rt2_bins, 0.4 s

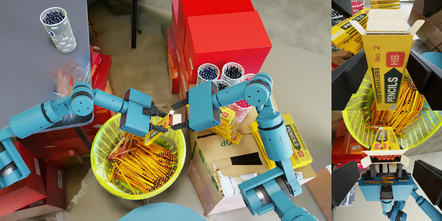R 473 -29 731, -2 75 -66, -100 0 3, 72. L 472 11 684, -2 -81 -59, -100 1 3, 49. Camera 61 -13 1507, 49 2 -87, 4 -100 0

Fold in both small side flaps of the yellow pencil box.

0 126 132 127 128 128 128 0 128 128 128 128 128 128 90
